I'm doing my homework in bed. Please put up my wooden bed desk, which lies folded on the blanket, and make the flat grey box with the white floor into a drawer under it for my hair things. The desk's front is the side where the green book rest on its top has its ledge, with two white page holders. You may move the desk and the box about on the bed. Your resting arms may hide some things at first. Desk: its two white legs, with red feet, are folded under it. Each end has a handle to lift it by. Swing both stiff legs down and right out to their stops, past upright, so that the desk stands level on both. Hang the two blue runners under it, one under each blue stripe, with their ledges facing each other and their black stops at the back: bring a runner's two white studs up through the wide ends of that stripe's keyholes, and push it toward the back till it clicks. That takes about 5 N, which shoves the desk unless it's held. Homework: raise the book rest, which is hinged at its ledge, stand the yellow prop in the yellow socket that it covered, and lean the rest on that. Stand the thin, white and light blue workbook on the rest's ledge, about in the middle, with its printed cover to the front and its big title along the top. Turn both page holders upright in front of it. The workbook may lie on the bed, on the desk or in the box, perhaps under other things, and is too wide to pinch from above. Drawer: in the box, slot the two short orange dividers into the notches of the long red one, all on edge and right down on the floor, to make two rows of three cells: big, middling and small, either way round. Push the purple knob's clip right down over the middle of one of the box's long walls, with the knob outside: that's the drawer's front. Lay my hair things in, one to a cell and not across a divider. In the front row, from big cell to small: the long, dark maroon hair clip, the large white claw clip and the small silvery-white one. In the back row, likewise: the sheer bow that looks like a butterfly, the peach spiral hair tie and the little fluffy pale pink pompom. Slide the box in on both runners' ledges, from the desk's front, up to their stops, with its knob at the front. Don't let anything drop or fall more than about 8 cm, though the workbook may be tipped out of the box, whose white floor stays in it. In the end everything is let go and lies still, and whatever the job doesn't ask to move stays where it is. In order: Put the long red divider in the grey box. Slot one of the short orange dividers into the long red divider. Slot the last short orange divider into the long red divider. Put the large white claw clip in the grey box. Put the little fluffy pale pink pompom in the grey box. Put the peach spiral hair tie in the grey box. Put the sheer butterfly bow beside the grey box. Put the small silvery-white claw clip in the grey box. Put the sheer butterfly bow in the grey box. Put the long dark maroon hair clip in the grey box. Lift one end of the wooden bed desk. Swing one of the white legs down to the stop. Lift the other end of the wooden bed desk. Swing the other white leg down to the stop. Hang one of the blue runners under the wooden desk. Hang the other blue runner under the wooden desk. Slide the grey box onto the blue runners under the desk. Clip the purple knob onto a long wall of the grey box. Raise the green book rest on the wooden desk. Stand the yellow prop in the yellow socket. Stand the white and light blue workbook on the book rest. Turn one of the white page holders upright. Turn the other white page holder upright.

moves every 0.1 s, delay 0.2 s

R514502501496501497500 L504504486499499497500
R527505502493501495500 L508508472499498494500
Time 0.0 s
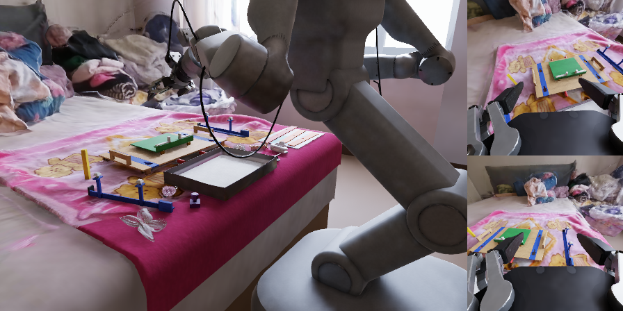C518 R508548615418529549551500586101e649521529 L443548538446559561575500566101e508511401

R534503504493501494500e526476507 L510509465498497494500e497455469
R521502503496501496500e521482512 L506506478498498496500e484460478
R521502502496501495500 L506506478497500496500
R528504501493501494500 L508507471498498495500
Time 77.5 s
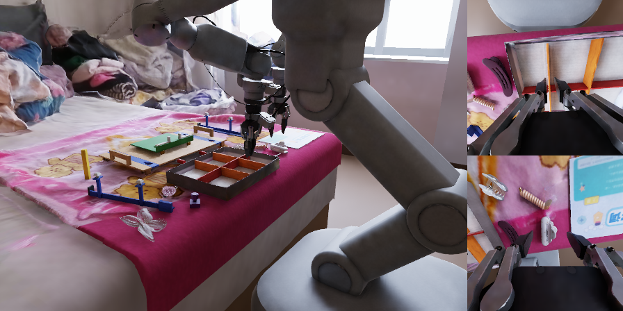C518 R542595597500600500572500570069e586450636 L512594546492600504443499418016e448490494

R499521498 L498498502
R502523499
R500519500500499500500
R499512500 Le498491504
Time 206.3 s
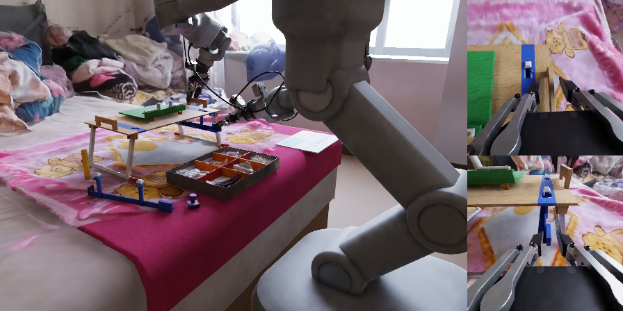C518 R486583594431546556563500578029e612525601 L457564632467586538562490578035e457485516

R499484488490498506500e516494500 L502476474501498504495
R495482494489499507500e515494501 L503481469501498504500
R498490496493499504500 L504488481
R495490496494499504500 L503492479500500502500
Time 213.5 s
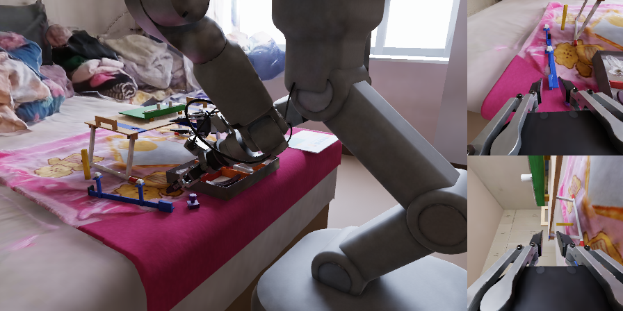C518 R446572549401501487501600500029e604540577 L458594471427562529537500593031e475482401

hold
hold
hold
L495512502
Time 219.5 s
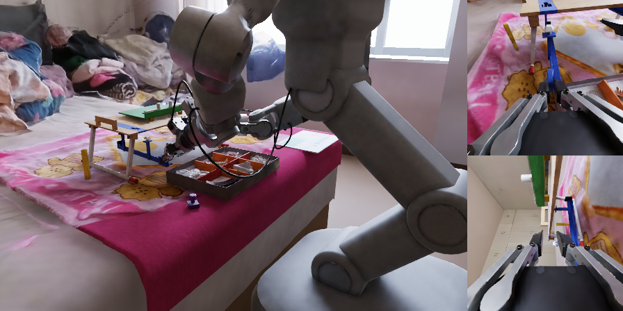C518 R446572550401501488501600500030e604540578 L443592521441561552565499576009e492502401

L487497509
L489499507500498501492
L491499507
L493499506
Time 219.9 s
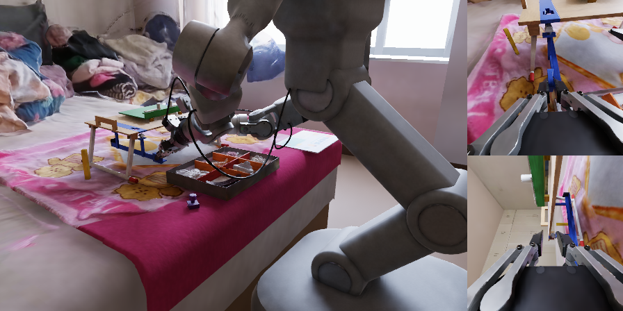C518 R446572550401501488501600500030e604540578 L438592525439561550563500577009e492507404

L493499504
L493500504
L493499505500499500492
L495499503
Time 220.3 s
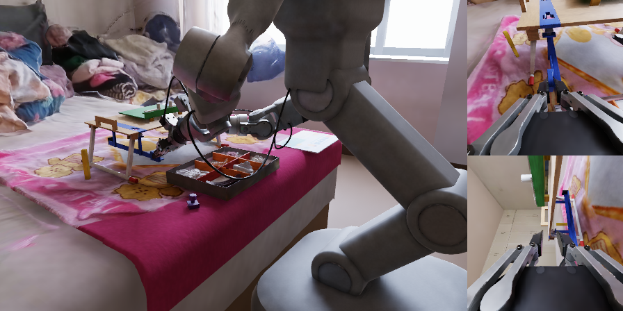C518 R446572550401501488501600500030e604540578 L436592527438561550563500578009e492509406

L496499501
L497500499
L498500499
L498500499
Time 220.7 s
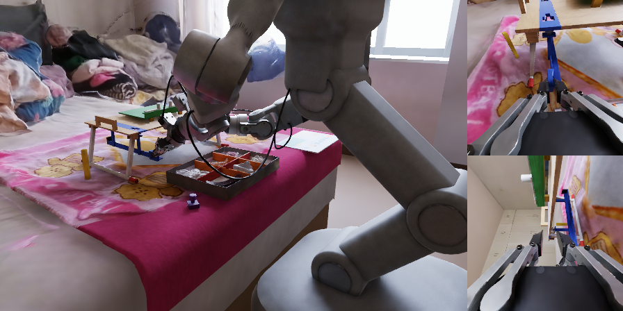C518 R446572550401501488501600500030e603540577 L435591528438561549562500578009e492510407

L498500499
L498500499
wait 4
R488501500
R479502499500501501500
R478501498
R483503499
R489502500
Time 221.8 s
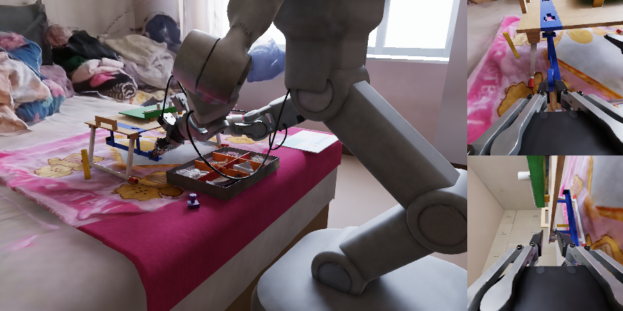C518 R440572549401500488500600500030e598541576 L435591528438561549562500578009e492510407

R491501498
R491501498
R491500498
R492500498
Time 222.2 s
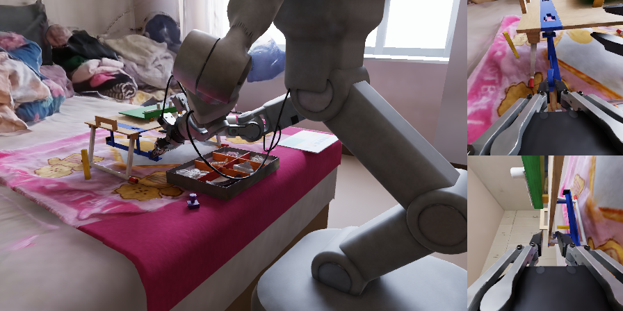C518 R436573549401500489500600500030e594542575 L435591528438561549562500578009e492510407

R492501498e490499505
R492500498e489498506
R493500498
R496500499500500500470
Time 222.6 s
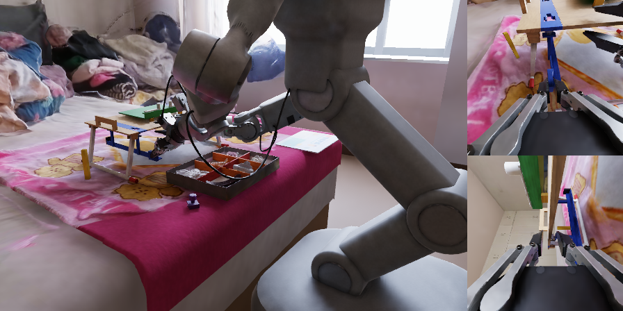C518 R433573549401500489500600500030e591542575 L435591528438561549562500578009e491510407

R499500499500500500470
R500500499500500500481
hold
hold
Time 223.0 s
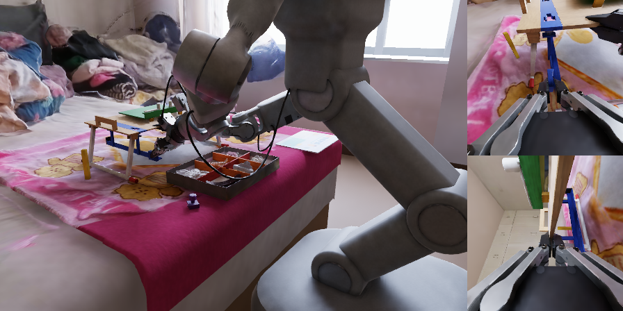C518 R432572549401500489500600500005e589542576 L435591528438561549562500578009e491510407

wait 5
L499500502
L497501504
L498498504501500501492
L501495503
L503494502
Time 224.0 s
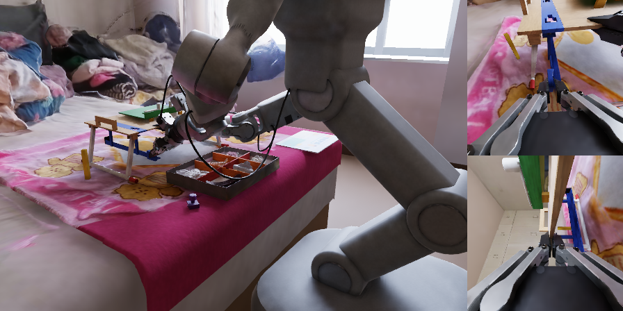C518 R432572549401500489500600500005e589542576 L434591529437560549562500578009e491510407

L503494501501500500492
L502494500501500502492
L501495500502500502492
L502498501502499501492
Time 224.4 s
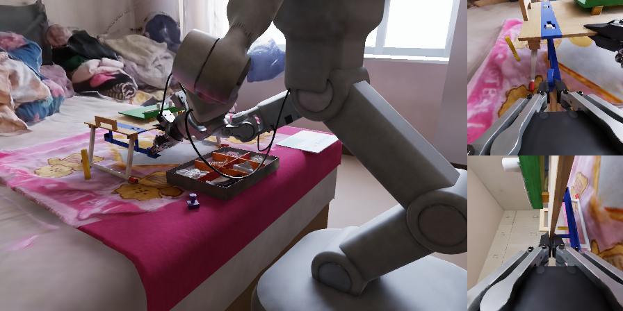C518 R432572549401500489500600500005e589542576 L434588529436559550562500578009e491510407

L502498501
L503498502501498501492
L503497503500497501492
L503496503
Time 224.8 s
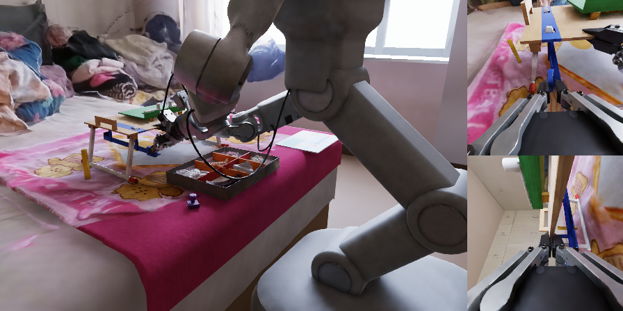C518 R432572548401500489500600500005e589542576 L434588529435557550561500579009e492511407

L502495503
L501495502501500500492
L500495502
L500495501502500501492
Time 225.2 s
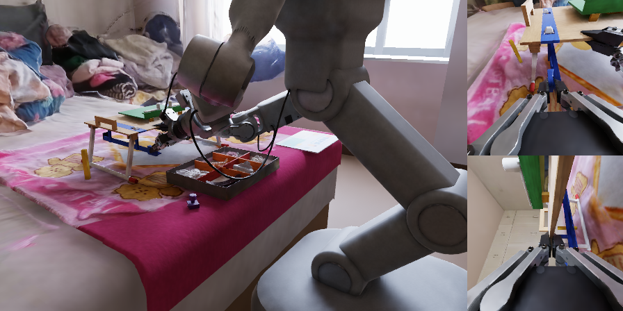C518 R432572548401500489500600500005e589542576 L435587529434557548559500581009e493512408

L499495502502501502492
L497496503
L496496504501502501492
L495496504
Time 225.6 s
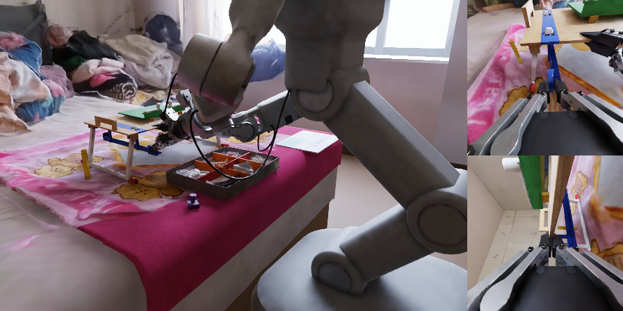C518 R432572548401500488500600500005e589542576 L435587529434556549560500580009e493511407

L494496504501502501492
L494497505
L493497505
L496497504
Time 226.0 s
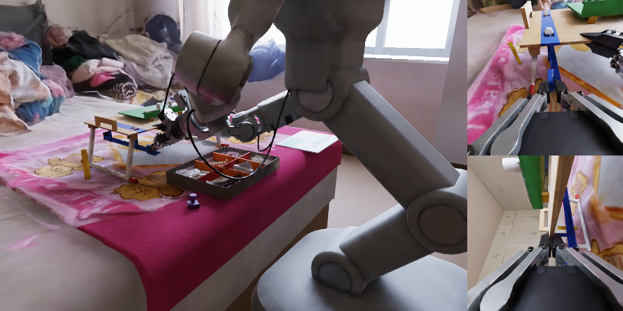C518 R432572548401500488500600500005e589542576 L433587530435556551561500579009e492511407

L498497504
L499497503
L499497503
L499497503
L499497503
L499497502
L499497502
L499497502
L499498502
L499498501
L499498501
L499498501
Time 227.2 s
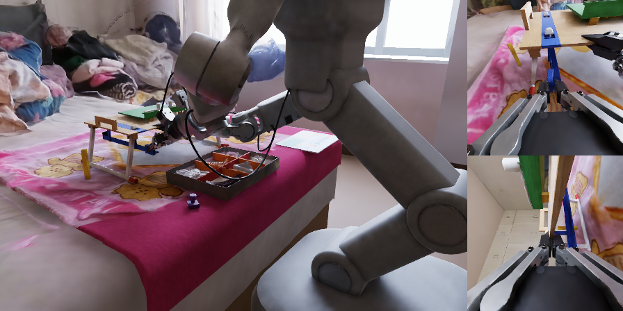C518 R432572548401500489500600500005e589542576 L432587531435556551562500579009e492511408

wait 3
L497500502
L495501504
L494502504
R500500498 L493502503
R500500497 L495502501
R500500497 L496502500
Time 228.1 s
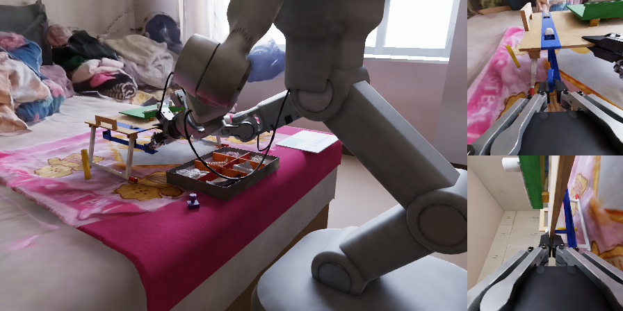C518 R432572549401500489500600500005e589542576 L431587533435555552562500578009e491512409

R500500497 L496502500
R500500497 L497502500
R500500497 L498502499
R500500497 L498502498
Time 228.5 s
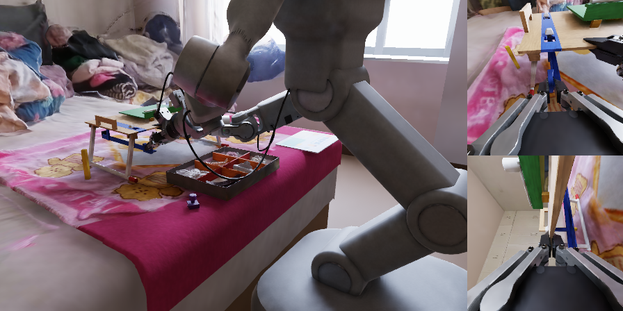C518 R431572549401500489500600500005e589542576 L430587534435555552562500578009e491513410

R500500497 L498501498
R500500497 L498501499
R500500497 L498501499
R500500497 L498501498
R501500497 L498501498
R501500497 L498501499
R500500497 L499501499
R500500497 L498501498
R501500497 L498501498
R501500497 L498501499
R500500497 L498501499500500501522
R500500497 L498501498500500501522
R500500497 L501505497499500499517
L507510496498501498505
L506507497
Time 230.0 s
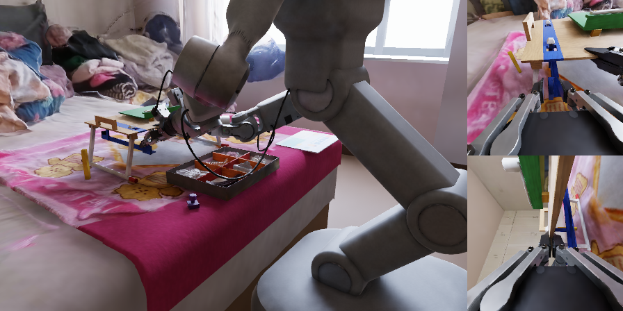C518 R432572549401500489500600500005e589542576 L428585534433553552561500579029e491513410

L504505497
L502503499
L515490489
L530478478499501500500
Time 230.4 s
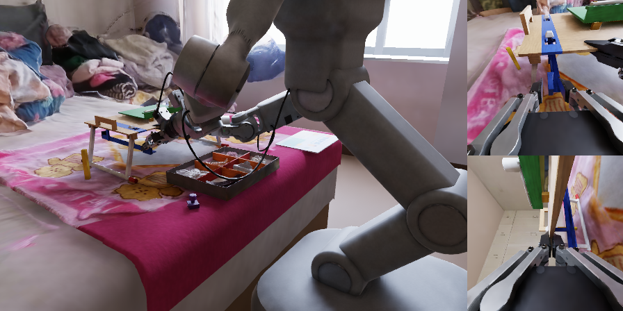C518 R432572549401500489500600500005e589542576 L429586533434555552562500578029e491511408

L538484484496508499487
L538496494493515498487
L535502496492516498490
L533504497492516499500
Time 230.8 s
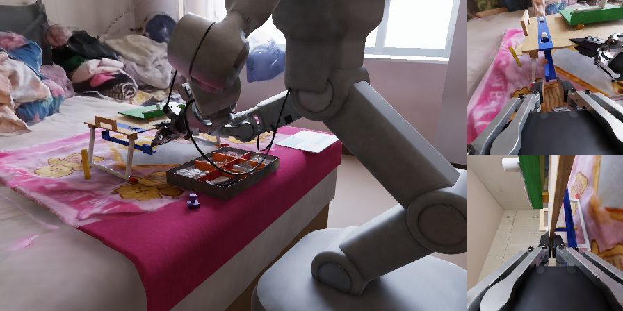C518 R432572549401500489500600500005e589542576 L442582527441559555570504571019e489502402

L534504498492516499500
L533504497491516498500
L533504498492516498500
L532502499492516499500
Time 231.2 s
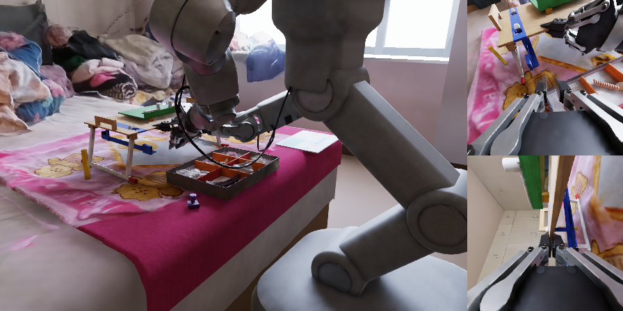C518 R432572549401500489500600500005e589542576 L456585525456567559585510552016e484492400

L532503498492516499500
L532502499492516499500
L531503498492516499500
L532502500493516498500
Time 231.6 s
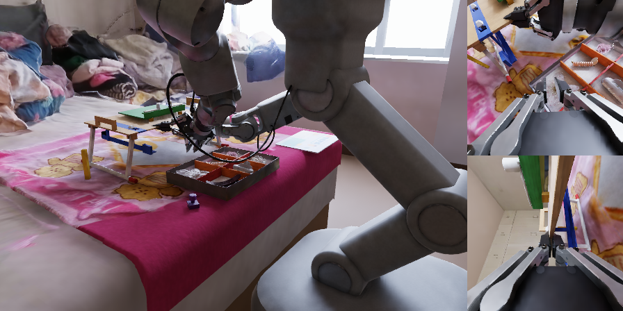C518 R432572549401500489500600500005e589542576 L469587524471576558595514529016e480487399

L531503499492516498500
L531502499492516499500
L531501499492516499500
L532502500493516498500
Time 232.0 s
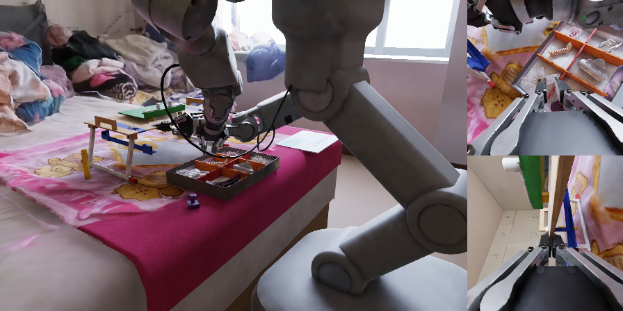C518 R432572549401500489500600500005e589542576 L482589522486583553599514503016e478486401

L532501502493516498500
L532502501492515499500
L532501503493515499500
L533502501493517498500e441483550
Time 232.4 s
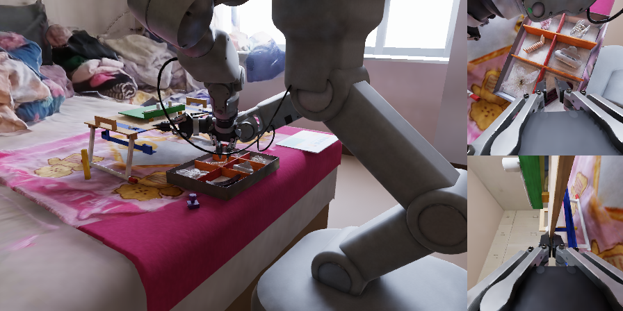C518 R432572549401500489500600500005e589542576 L495592520499590543597511479016e473487406

L518501499495512500500
L517502497494512501500e455480547
L519502498494512500500
L517501499496512500500
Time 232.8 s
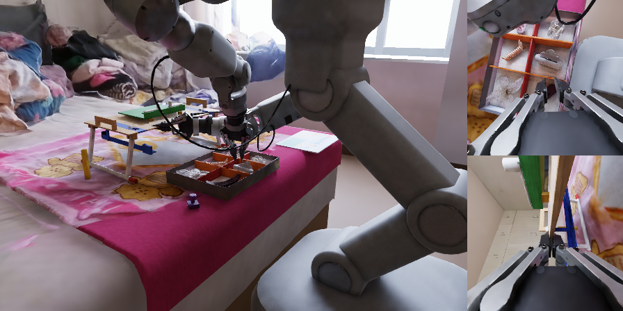C518 R432572549401500489500600500005e589542576 L505593520508593535593506463016e459484419

L508500500498507501500
L508501500498505500500e484492529
L509501501498506500500e484492531
L508501500498506501500
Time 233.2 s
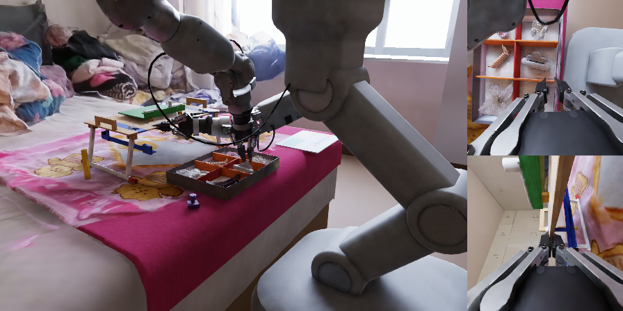C518 R432572549401500489500600500005e589542576 L511593519513595529588503453016e449481433

L506501500498504501500
L507500500498504500500e491495524
L507500501498505500500e490492527
L506501501498505500500
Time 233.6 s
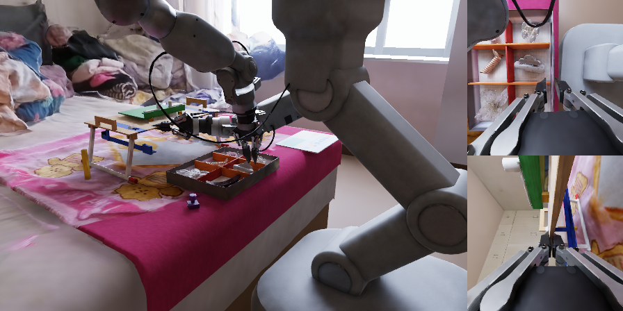C518 R432572549401500489500600500005e589542576 L514594518515596525585501447016e445479442

L504501501499503500500
Le496495514
Le496494511
L498499502
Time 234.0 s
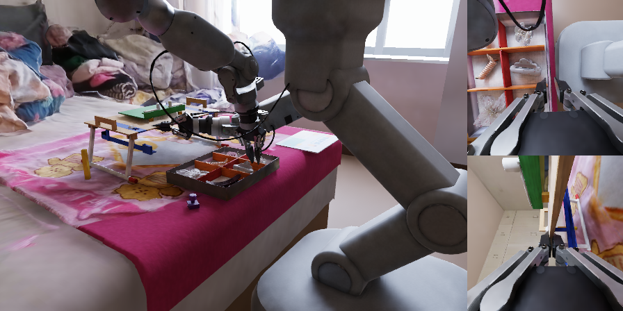C518 R432572549401500489500600500005e589542576 L517594518516596522582499443016e442477449

hold
hold
hold
hold
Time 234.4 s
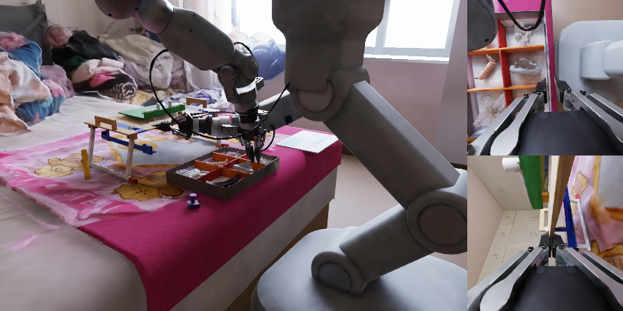C518 R432572549401500489500600500005e589542576 L516594519516596523582500443016e442476451

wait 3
R500500501500500500522
R500500501500500500522
R500499502500501500517
R499496504500501501505
R499496503
R499498502
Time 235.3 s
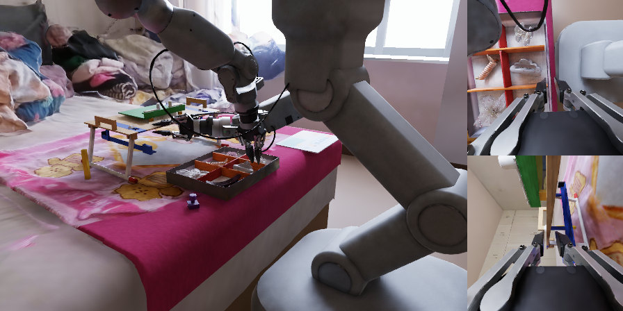C518 R432573548401500489500600500025e590542576 L516594519516596523582500443016e442476451

hold
R514499503
R529499504
R538501504 Le495491516
R523499501 Le494488521
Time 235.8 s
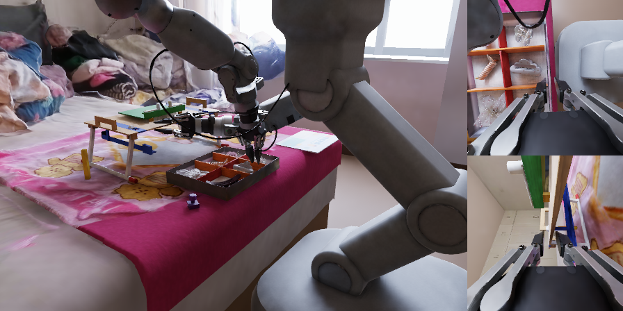C518 R437573550401500489500600500025e594541577 L516594519516596523582500443016e441476452

R516490505504498495507 L498501499
R518482511508497490507
R515472517510497489505 Le495488522
R509467516510496488500 Le494484528
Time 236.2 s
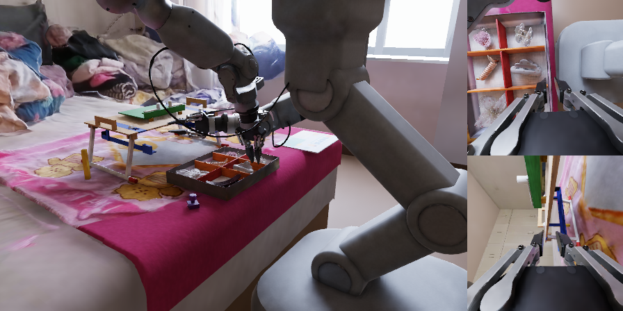C518 R447572553401510487509599506030e603537584 L516594519516596523582500443016e440473457

R506467519510496489500 L498515502
R507469521510496491500 L500530505
R505479515507497494500 L501526504500500501500e500507536
R505480518507497493500e503487516 L500520503e500501536
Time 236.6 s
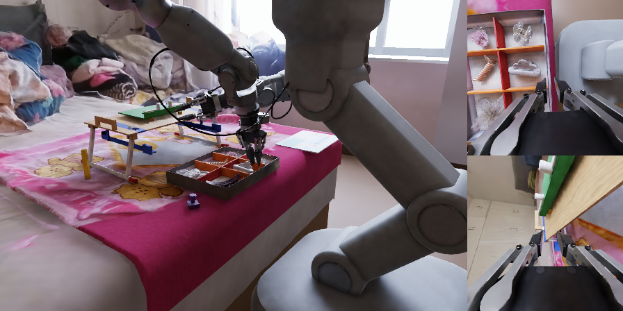C518 R451563561406531485527594522031e608529598 L517599520516596523582500442016e439473464

R509483524508496489500e502484519 L499519501
R505480522507498494500 L497514500
R505482522507498494500 L498506499499500500484
R510487524508497490500 L499501500500500500484e499490522
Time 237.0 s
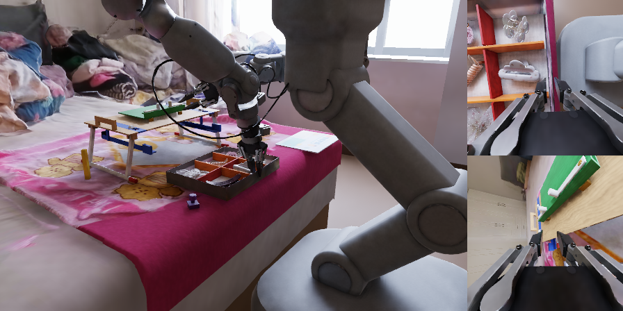C518 R454557570411543486536587533031e609522606 L517606521516596523582500442016e440477472

R505483526507498493500 L498500501500500500492e499488525
R506484523507497493500 L498500500
R510487528509497490500 L497500500
R506485527508498493500 L498500500
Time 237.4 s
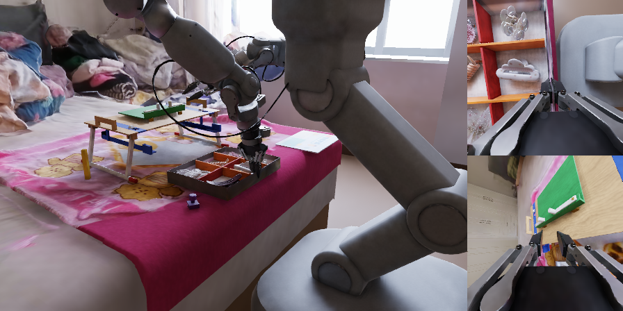C518 R458554578419557487547577543031e608516613 L518607521516596522581500442003e440476476

R506487525507498493500 L498500500e501493516
R510491529508497489500e492488511 Le501493516
R506488526507498493500e493491508
R505489528508498493500
